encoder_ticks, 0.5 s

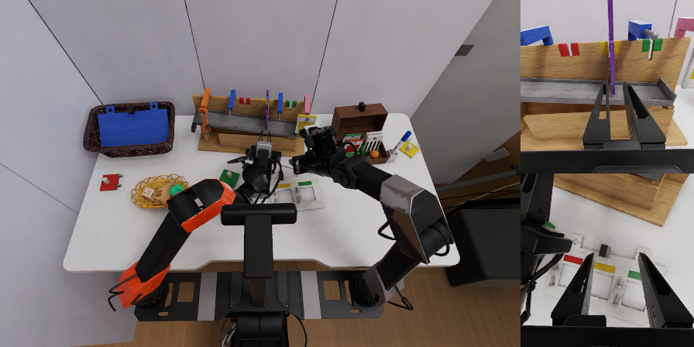R joints 32 97 -69 17 -1 16, 348 -123 137, 59 35 -73, 33 -93 -18, 46. L joints -55 132 -65 -82 46 13, 422 -23 166, 99 -10 12, -10 -99 -4, 15. Camera -113 -1 855, 50 -1 -87, -1 -100 0
2410,3147,1268,2245,2039,2232,46,1426,3546,1309,1112,2576,2200,15

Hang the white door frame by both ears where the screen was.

2488,3418,764,2789,1982,2402,46,1519,3263,1568,1279,2446,2100,14
